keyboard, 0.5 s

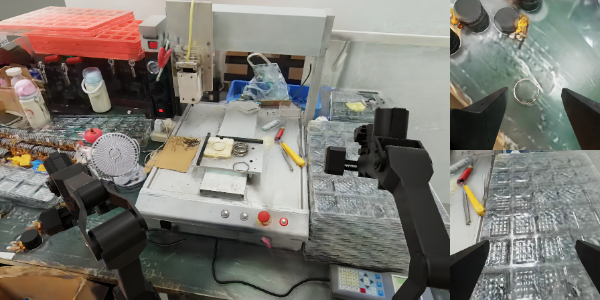R 323 496 563, 15 66 74, 98 0 -19, 86. L -377 679 555, -22 91 35, 84 -1 54, 55. Camera 778, 0 62 78, 100 0 0

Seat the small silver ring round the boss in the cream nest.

L> d54 r98 w37 e7
